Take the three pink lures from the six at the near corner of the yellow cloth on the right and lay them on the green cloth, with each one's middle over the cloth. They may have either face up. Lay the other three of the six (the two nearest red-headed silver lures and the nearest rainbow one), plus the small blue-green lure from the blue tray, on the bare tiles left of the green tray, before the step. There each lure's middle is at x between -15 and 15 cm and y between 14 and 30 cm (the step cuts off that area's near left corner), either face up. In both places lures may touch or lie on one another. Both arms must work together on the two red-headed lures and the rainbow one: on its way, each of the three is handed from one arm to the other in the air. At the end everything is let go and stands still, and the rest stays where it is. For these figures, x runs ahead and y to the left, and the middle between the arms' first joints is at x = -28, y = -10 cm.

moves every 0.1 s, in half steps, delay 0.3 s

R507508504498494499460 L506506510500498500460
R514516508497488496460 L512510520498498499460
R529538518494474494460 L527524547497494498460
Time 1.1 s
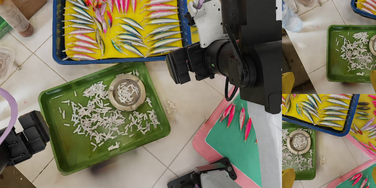C577 R530622302483588543593499537094 L439620261481588544591499541094

R540558527490460492478 L536536566495490497470
R553578536488444489487 L549554594494484494479
R555586542488432489500 L551562609493476496494
R556588543491424488500 L555564622493470496500
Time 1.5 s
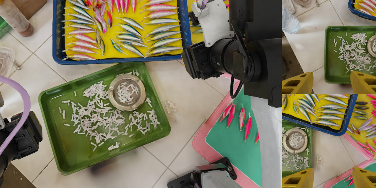C577 R534625303483589541591498541041 L442622265482588544592499540039

R556586543491418488500 L555564627495466497500
R555586540491416488500 L552558628497464498500
R558586539490416490500 L551546629501464498500
R559580542491418491500 L553542630503466499500
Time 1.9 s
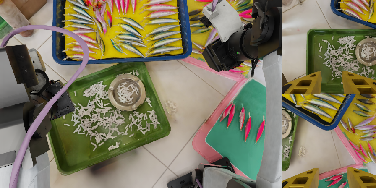C577 R546639310481594528578498562034 L454633283484592536591499542025

R560574540494420490500 L557546628500468500500
R549568532496428491500 L556552618497470498500
R541566521493436492500 L553558605494472499500
R530558512494456494500 L537556573491476500500
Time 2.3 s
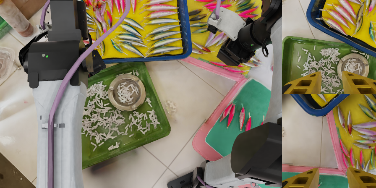C577 R557655318478597513552500586034 L465644305482593531585499553025

R524554511497472496500 L524554548490480501500
R518554505498484499500 L513552526489484503500
R513560501497490501500 L507550520491488504500
R509562496492494502500 L504554518493492505500
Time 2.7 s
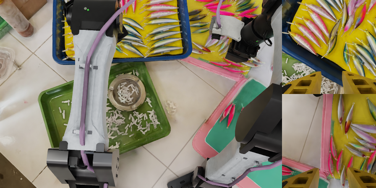C577 R564666323480598506528500596034 L475654325481594529580497561025

R506558494492494502500 L503560520494496503500
R502540492492496502500 L501554519495498504500
R500524488492496502500 L501552519
R499514486492498502500 L500540509495498504500
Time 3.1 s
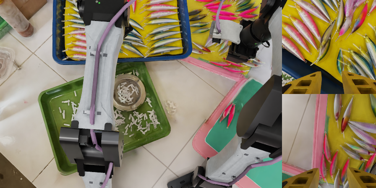C577 R566673325481598507524498597034 L476662330480595526577498564025

R498512483491498504500 L499530502495498504500
R496512482491498504500 L499522497494498503500
R496514479488498505500 L499518493493498505500
R496514479488498505500 L499518493493498505500
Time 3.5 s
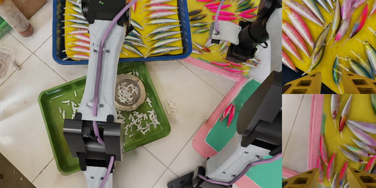C577 R567676327481598508523496597034 L477667333480594527576498564025

R494514478488498505500 L499514493494498503500
R494512478488498505500 L499512493495498504500
R494512478488498505500 L498512492495498504500
R494512478488498505500 L498512492494498503500
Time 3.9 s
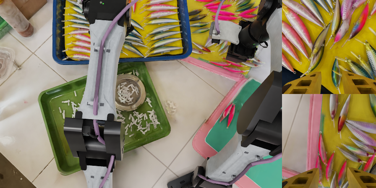C577 R567676327482598509523496597034 L477668333480594527576498565025

R494514478488498505500 L499512490493498505500
R494514478488498505500 L498510492493498505500
R494512478488498505500 L499510490493498505500
R494510478488498505500 L499510490493500505500
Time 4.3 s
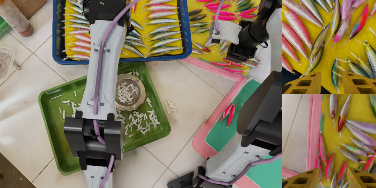C577 R567676327482598509523496597034 L477668334480594527576498565025

R496510479488498505500 L497510489493500505500
R496510479488498505500 L497510489493500505500
R496510479491498504500 L497510489493500505500
R496508479491498504500 L497512489493500505500
R495506481491498504500 L499510490493500505500
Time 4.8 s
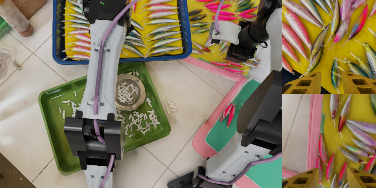C577 R567676327481598508523496597034 L477668334480594527576497565025

R496506482491498504500 L499510490494500503500
R495504484491498504500 L499510490494500503500
R495504484491498504500 L499510490494500503500
R495504484491498504500 L499510490494500503500
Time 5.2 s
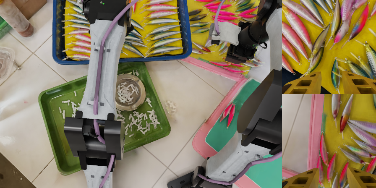C577 R567677326481598507523497597034 L477668334480594527576498565025

R495504484491498504500 L499510490494500503500
R495504484491498504500 L499510490494500503500
R496504486494498503500 L499510490494500503500
R498500492 L500510491494500503500
R497498496 L499510493
R497498496 L500508496
R497498498 L498504499
